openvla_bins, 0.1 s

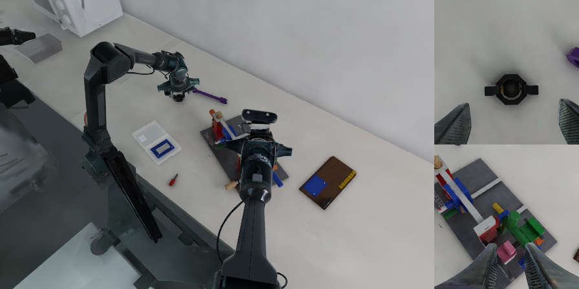R 113 2 786, 14 -9 99, 98 12 -13, 24. L -159 -218 1200, -10 25 96, 97 -21 15, 73. Camera 907, 0 -58 -81

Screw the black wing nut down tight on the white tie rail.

128 128 128 128 128 128 65 128 129 132 128 127 129 189
